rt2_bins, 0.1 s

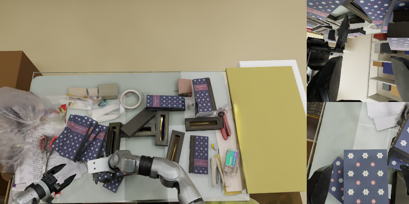R 213 195 103, -12 53 -84, 98 19 -2, 74. L 203 301 183, 61 -58 -54, 66 75 -6, 50. Camera 77 8 1117, 38 -2 -92, -2 -100 1

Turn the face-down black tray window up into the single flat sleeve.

0 128 128 128 128 128 128 21 128 128 128 128 128 128 98
